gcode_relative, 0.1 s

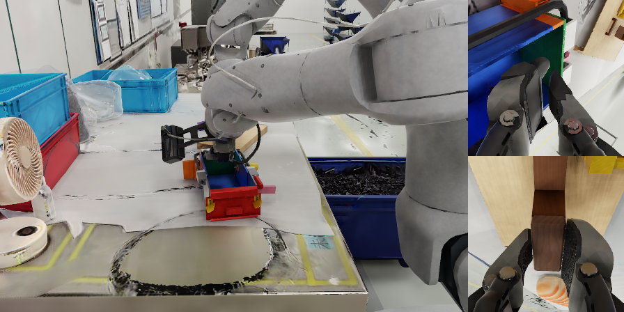R 417 -331 70, -9 -18 -98, 90 -43 -1, 24. L 467 -29 80, 13 -74 -67, 12 -66 75, 0. Camera 447 791 400, -2 -93 -38, -100 2 0

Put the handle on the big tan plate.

T1 G91 G1 X0.1 Y-0.1 Z-0.5 A0.0 B0.0 C0.0 S0.0
